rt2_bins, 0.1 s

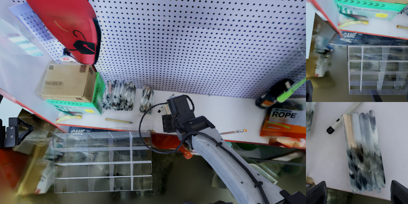R 352 -136 94, 48 2 -88, 7 -100 1, 72. L 266 358 297, 45 -1 -89, 0 -100 1, 98. Camera 108 -30 706, 48 -2 -88, -5 -100 0

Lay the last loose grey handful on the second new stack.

0 129 125 123 128 126 130 32 128 128 128 128 128 128 0
